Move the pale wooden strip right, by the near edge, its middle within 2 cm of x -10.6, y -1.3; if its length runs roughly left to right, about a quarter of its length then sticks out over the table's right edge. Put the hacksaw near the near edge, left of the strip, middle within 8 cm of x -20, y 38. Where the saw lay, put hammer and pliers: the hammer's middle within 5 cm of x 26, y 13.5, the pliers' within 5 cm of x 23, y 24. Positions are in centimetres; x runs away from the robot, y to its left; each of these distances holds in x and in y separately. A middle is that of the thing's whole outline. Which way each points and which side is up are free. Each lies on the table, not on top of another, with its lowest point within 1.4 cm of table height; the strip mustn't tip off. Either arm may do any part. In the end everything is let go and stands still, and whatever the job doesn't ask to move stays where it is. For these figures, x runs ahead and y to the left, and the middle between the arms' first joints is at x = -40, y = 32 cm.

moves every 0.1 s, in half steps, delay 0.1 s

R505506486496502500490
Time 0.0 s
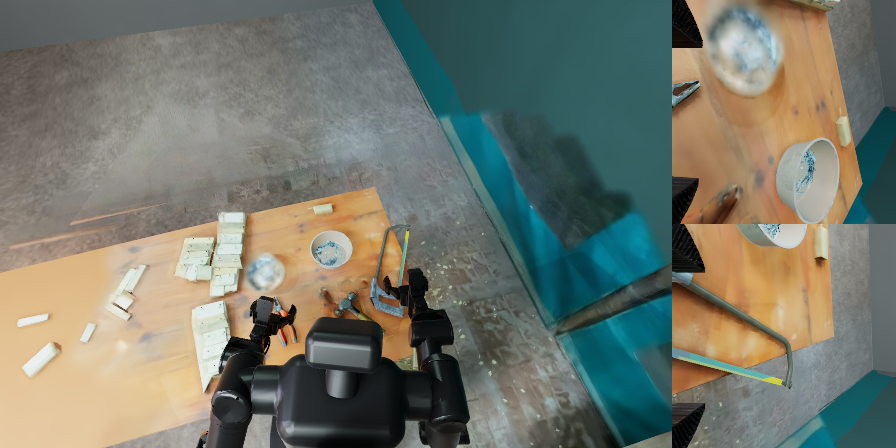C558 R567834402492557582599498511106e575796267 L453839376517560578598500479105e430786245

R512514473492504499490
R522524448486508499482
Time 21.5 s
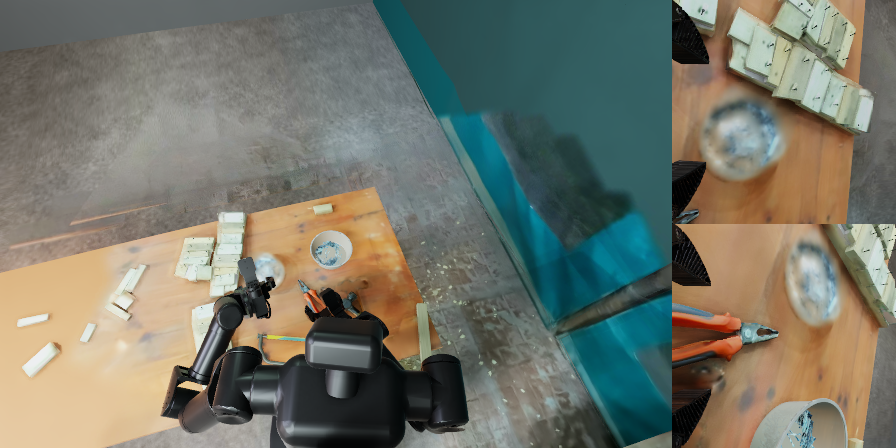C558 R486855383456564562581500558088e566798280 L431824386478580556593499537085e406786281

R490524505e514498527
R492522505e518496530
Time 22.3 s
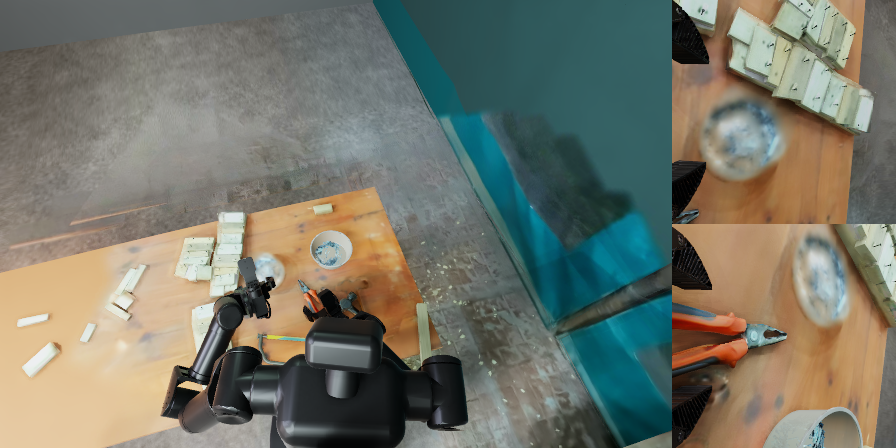C558 R484862385455564562582501558074e569797287 L431824386478580556593499537085e406786281

R498500500500498500460
R498500498500500500460
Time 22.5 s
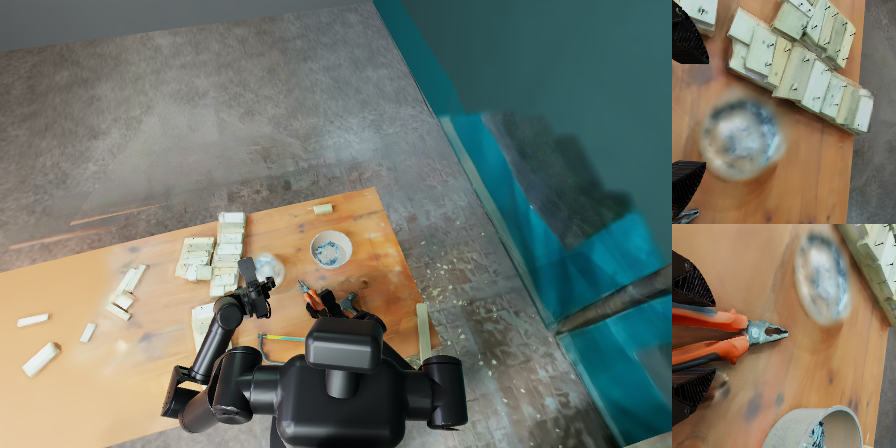C558 R484863385455564562581500558055e570797288 L431824386478580556593499537085e406786281

R498500498500500500460
R498480498500500500460
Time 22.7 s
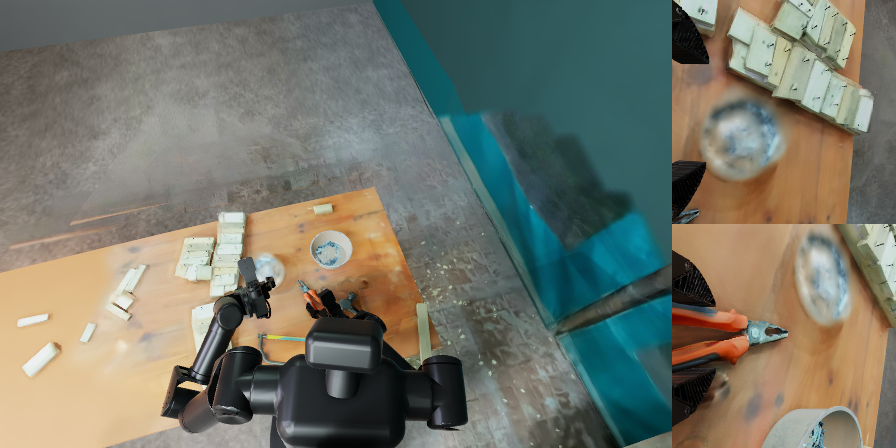C558 R484863385455564562581500558055e570797288 L431824386478580556593499537085e406786281

R498460498
R498444504
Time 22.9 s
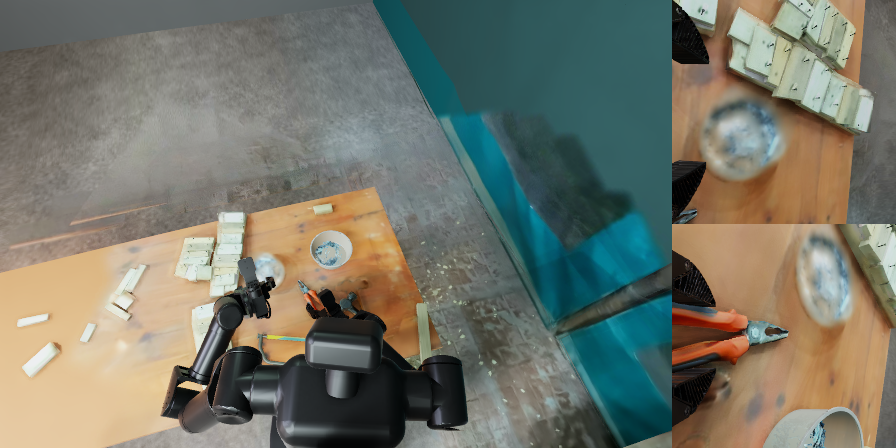C558 R484861384456565562581500559055e570797288 L431824386478580556593499537085e406786281

R498442506
R500462506e515496511
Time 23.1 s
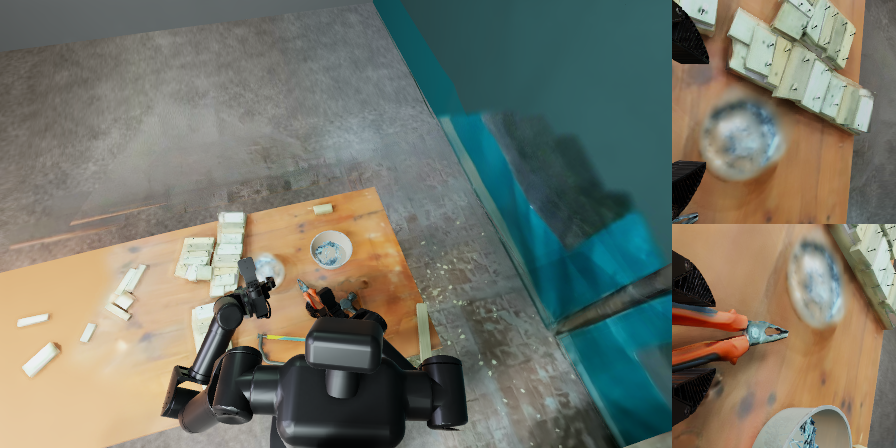C558 R484857384456565562581500559055e571797288 L431824386478580556593499537085e406786281

R498482506e513496511
R502494506
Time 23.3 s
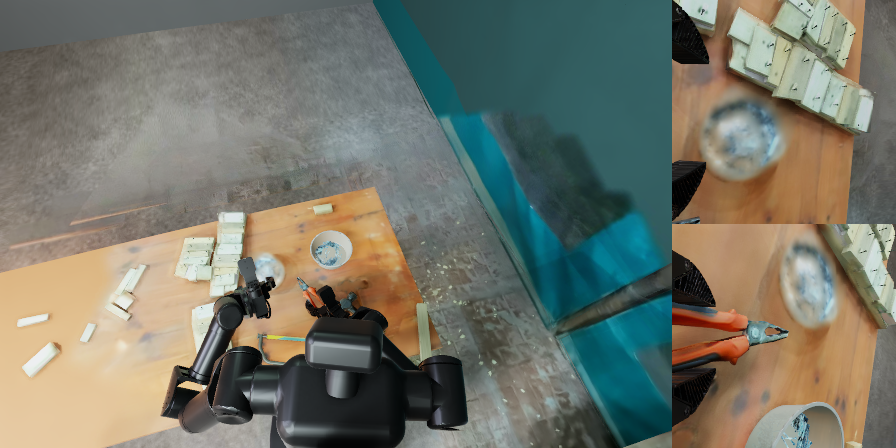C558 R484854384456565562581500558055e572797289 L431824386478580556593499537085e406786281

R498492504
R498492504
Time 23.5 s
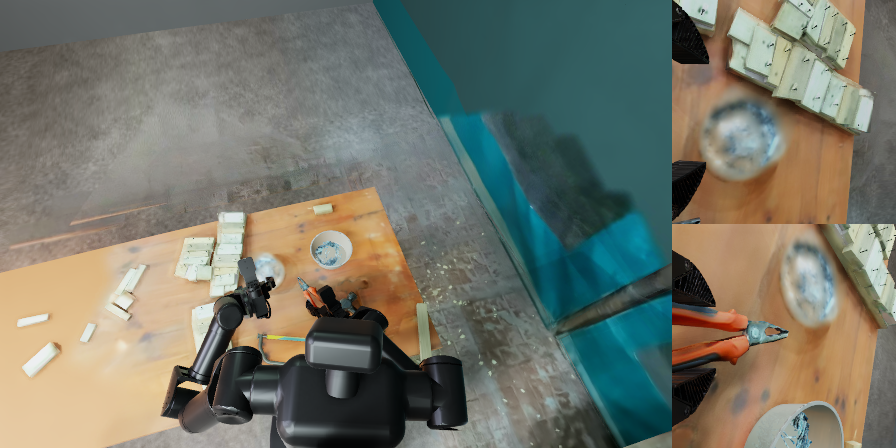C558 R484854385456565562581500558055e573797290 L431824386478580556593499537085e406786281

R498492504
R498494504
R498496502
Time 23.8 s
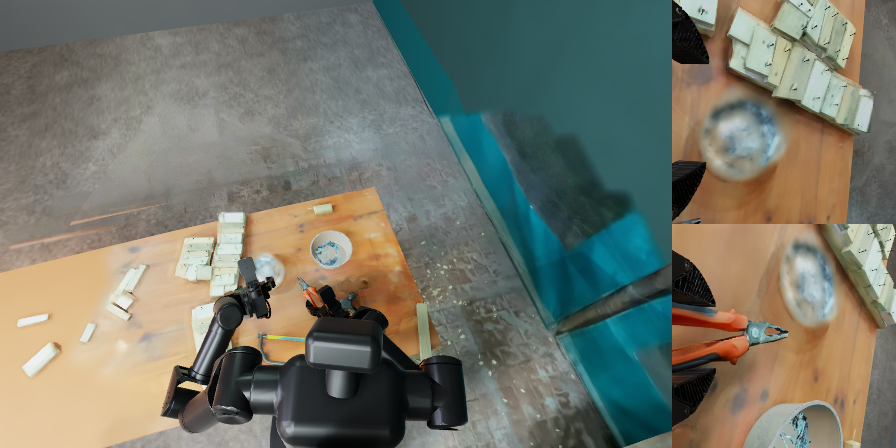C558 R484854385456565562581500558055e573797290 L431824386478580556593499537085e406786281

hold
hold
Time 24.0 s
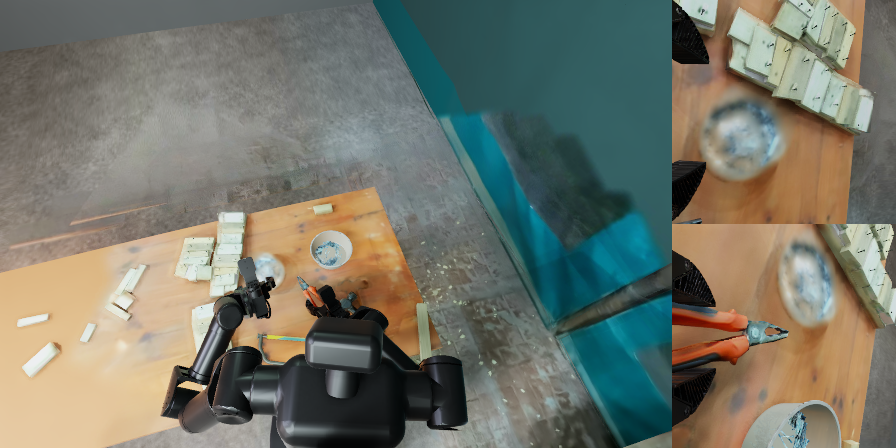C558 R484853385456564562581500558055e573797290 L431824386478580556593499537085e406786281

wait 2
R506482504
R513466511500502500490
R535442533500508500490
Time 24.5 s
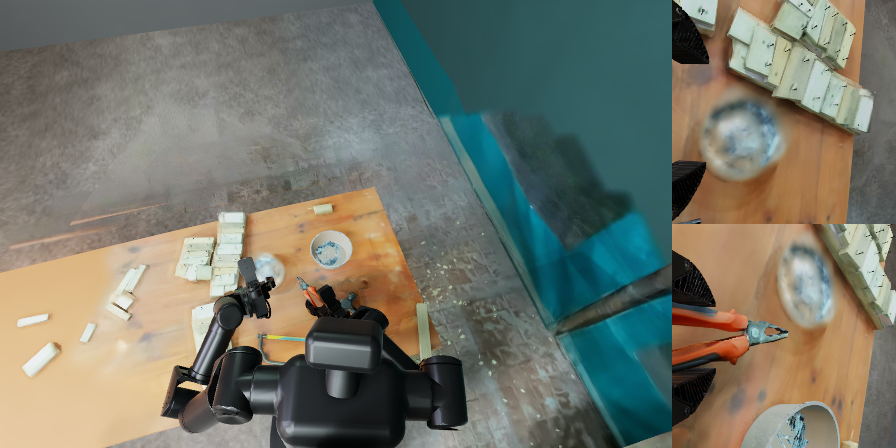C558 R484851385455565562581500558055e573797290 L431824386478580556593499537085e406786281

R552426546500512500490
R579426571502518500490
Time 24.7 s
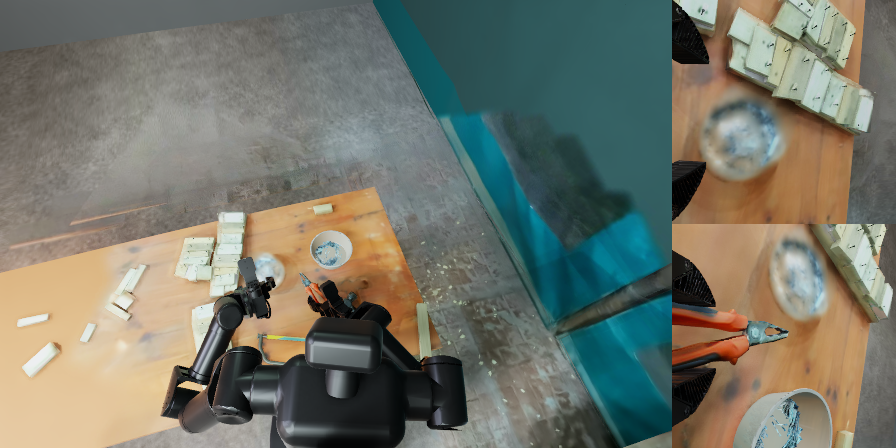C558 R488846387457565562583500556055e574796291 L431824386478580556593499537085e406786281

R598438584502522500490e527488534
R613462593502524500490e533484537
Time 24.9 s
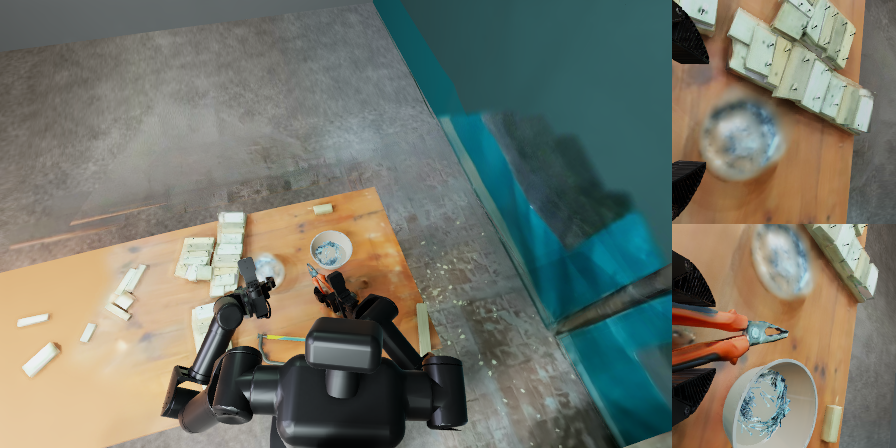C558 R495839394461565565586501551055e575796293 L431824386478580556593499537085e406786281

R616474598502524498490
R619492596500526498490
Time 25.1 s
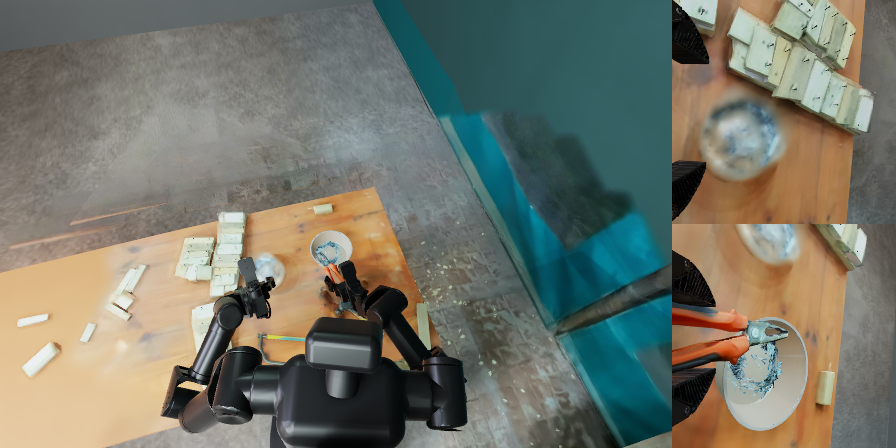C558 R506835403466564569590501544055e578794297 L431824386478580556593499537085e406786281

R617502594500524500490
R611524591500524500490
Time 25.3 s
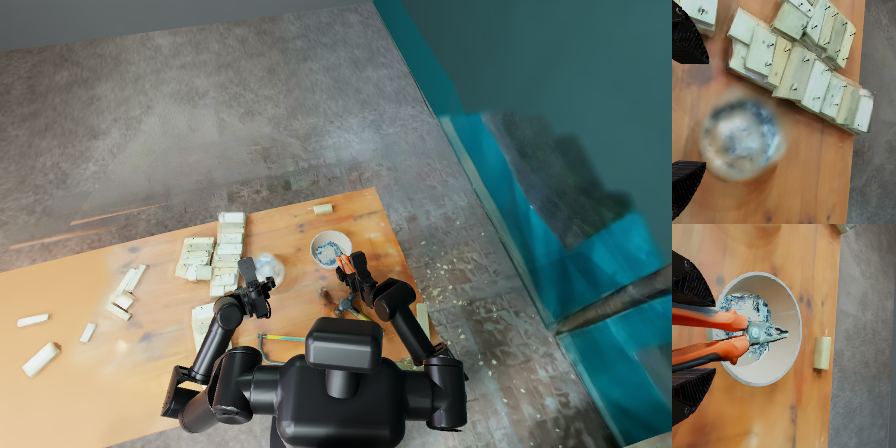C558 R517835412472564571593500536055e579793300 L431824386478580556593499537085e406786281

R609544587500524498490
R580584559498516498490
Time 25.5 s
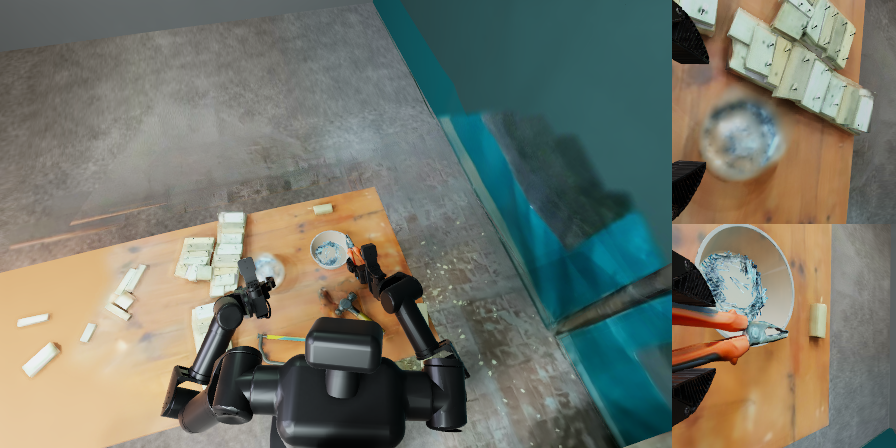C558 R528837422478564574596500528055e580792303 L431824386478580556593499537085e406786281

R549610536498510500490e497494518
R519608510e493498513
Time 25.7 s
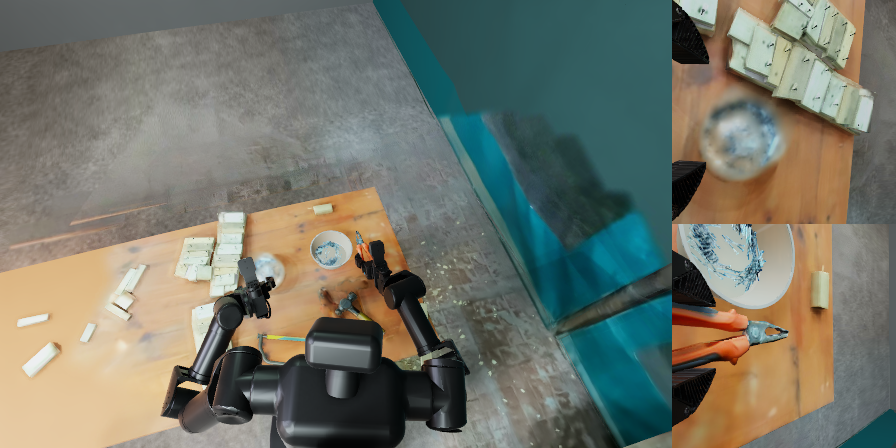C558 R536845428482563575597500523055e580791305 L431824386478580556593499537085e406786281

R506592498
R500558502
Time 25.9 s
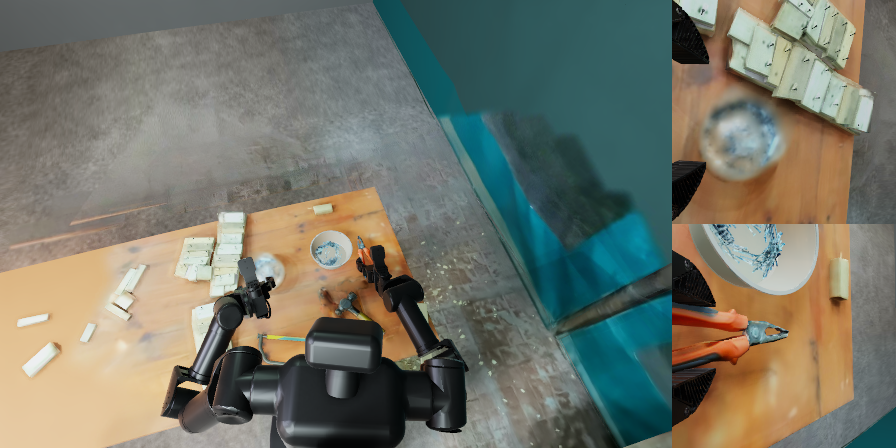C558 R537856428483564575598500522055e579791306 L431824386478580556593499537085e406786281

R498540500
R500518500500500500534
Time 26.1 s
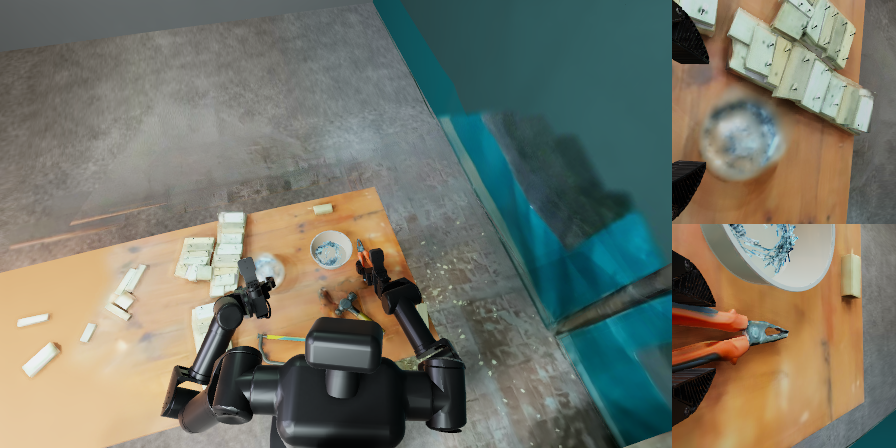C558 R537861428483565574598500522055e578791306 L431824386478580556593499537085e406786281

R500508500500500500534
R498504500500500500531e509494507
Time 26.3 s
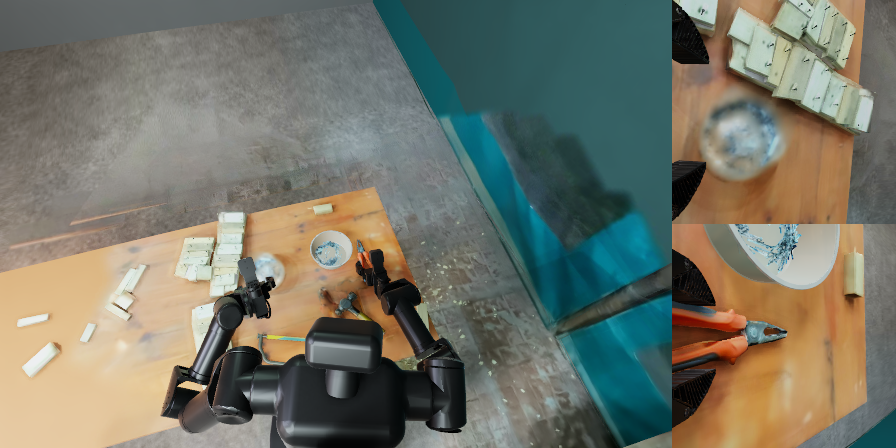C558 R537862429483564575598500522065e577791307 L431824386478580556593499537085e406786281

R500508496498500500515e509494507
R506510495
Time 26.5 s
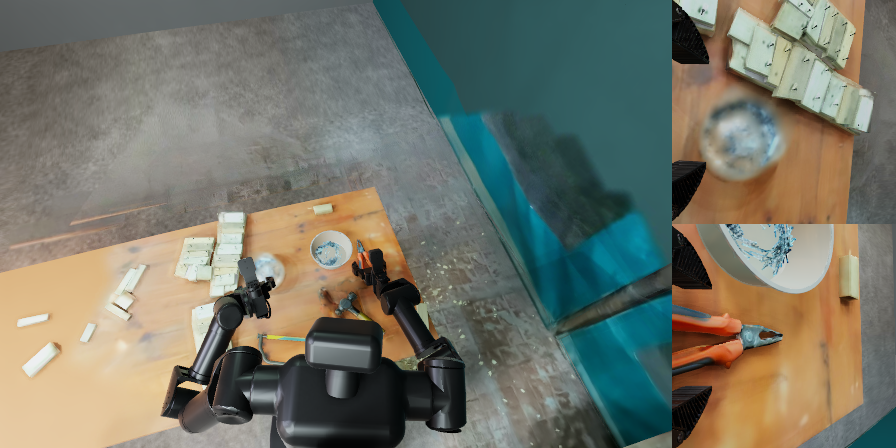C558 R536861429483563575598501522085e578791307 L431824386478580556593499537085e406786281

R506510495
R502508496
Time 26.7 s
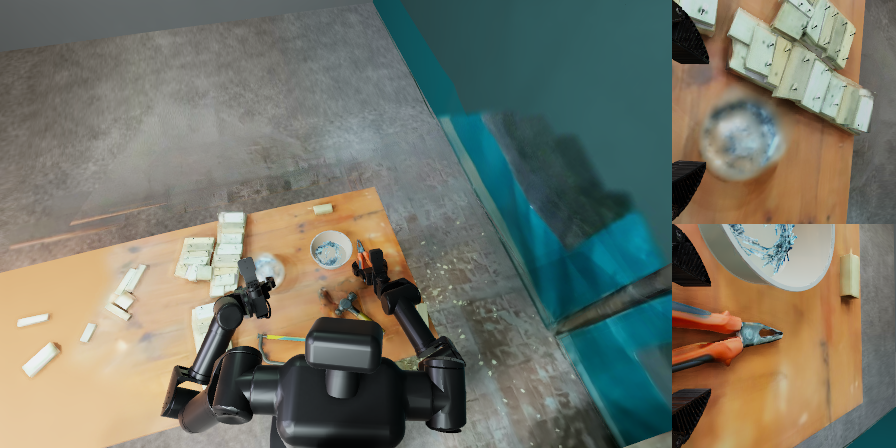C558 R537862429483564575597500522088e578790308 L431824386478580556593499537085e406786281

R500506496
R498504498
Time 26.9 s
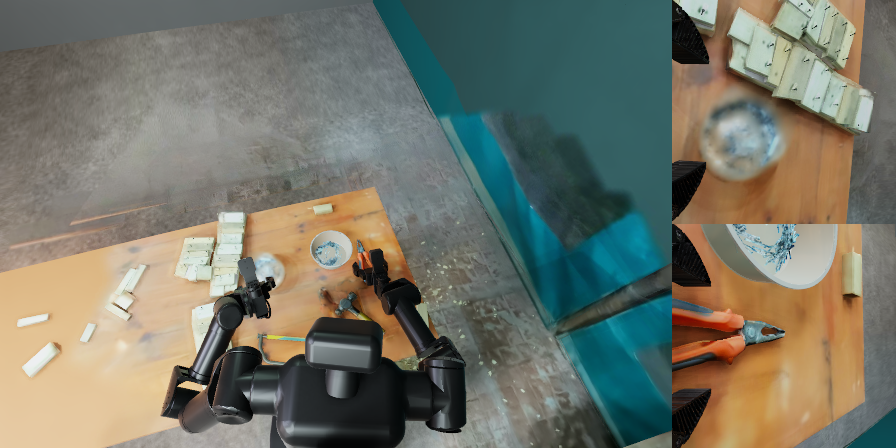C558 R537862429483564575598500522088e578790308 L431824386478580556593499537085e406786281

hold
hold
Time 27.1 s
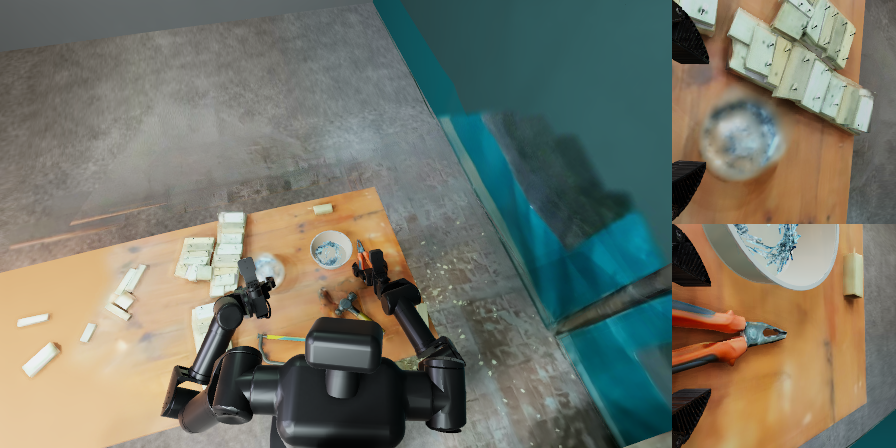C558 R537863429483564575598500522088e578790308 L431824386478580556593499537085e406786281

hold
hold
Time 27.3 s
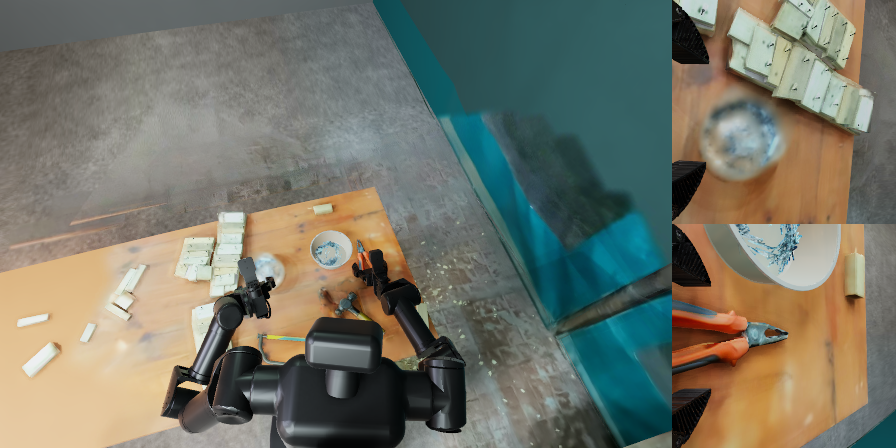C558 R537863428483564575598500522088e578790308 L431824386478580556593499537085e406786281

R500480500
R500464500
R497434486502494500500
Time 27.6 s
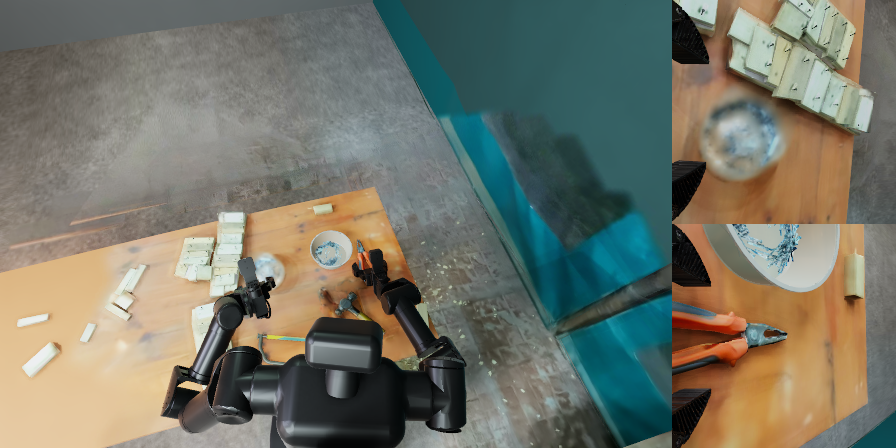C558 R536861428483565574598500522088e579790307 L431824386478580556593499537085e406786281

R497420468500490500500
R488432429498476500493
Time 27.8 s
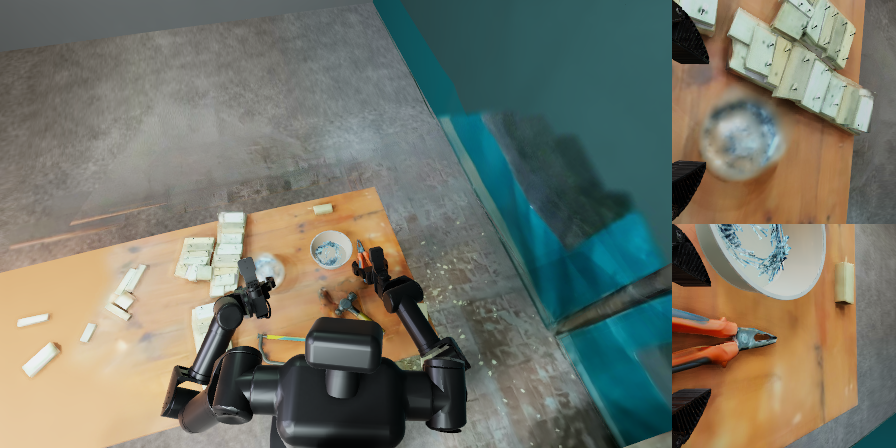C558 R536854426481565574597500525088e583790306 L431824386478580556593499537085e406786281

R477454394496462498493
R474486370492456495486
